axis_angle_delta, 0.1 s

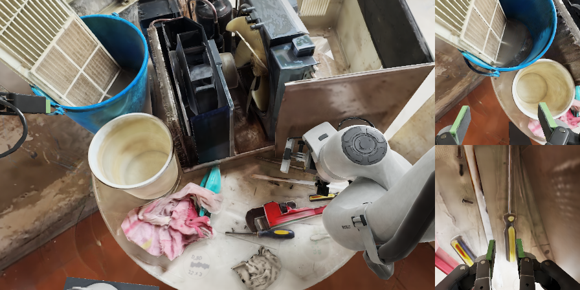R 397 -231 45, 20 -3 -98, 97 -14 21, 31. L 352 368 400, 48 1 -88, 2 -100 0, 91. Camera 100 -28 844, 41 9 -91, 10 -99 -6

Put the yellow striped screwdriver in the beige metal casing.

right position: 1.3 0.1 -2.6; rotation: -0.25 -0.44 0.86 0.1; gripper: 3.1
